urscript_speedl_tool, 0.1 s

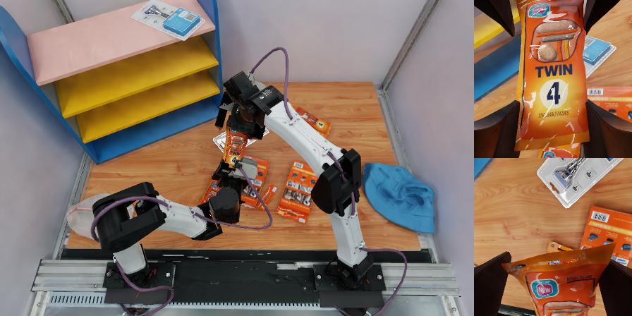R -21 768 556, -22 83 50, 93 33 -14, 89. L -31 799 459, 9 0 100, 94 34 -8, 50. Camera 965, -2 86 51, 100 2 0

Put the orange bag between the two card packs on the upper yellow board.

speedl(in_tool([0.036, 0.004, -0.111, 0.00, 0.22, 0.02]), a=5) # right
rq_move(0) # right
speedl(in_tool([-0.023, -0.001, -0.002, 0.00, -0.02, 0.03]), a=5) # left
rq_move(233) # left
